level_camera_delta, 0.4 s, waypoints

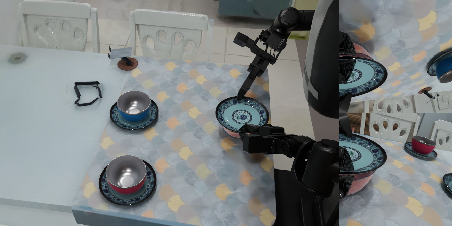R 246 906 994, -53 49 -69, 1 82 57, 5. L 233 901 825, -44 54 72, 6 -78 62, 4. Camera 995, 0 70 71, 100 0 0

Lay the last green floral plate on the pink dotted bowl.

R500507501500501500495 L500507501500500500496
